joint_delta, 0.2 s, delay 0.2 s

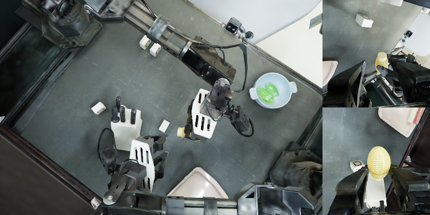R joints 2 37 -30 -34 78 -9, 96 75 134, 55 10 -83, 78 28 55, 34. L joints 36 43 -39 -35 112 0, 161 43 153, -69 6 -72, -65 -50 58, 50. Camera 159 27 763, -12 -8 -99, -58 81 0

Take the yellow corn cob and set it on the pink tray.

R496508513487491507490 L492494509501493509501
